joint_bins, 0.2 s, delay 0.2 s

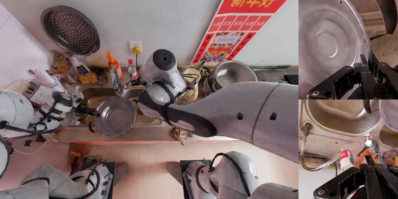R joints 70 -5 -35 -136 -6 157 16, 487 40 270, 34 26 -90, -38 92 12, 0. L joints -32 3 47 -153 -42 136 54, 364 339 72, -4 -44 -90, 7 89 -44, 12. Camera 131 4 825, 42 -2 -91, -2 -100 2

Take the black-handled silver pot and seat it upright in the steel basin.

120 108 133 119 123 123 138 1 132 106 127 123 155 126 104 0
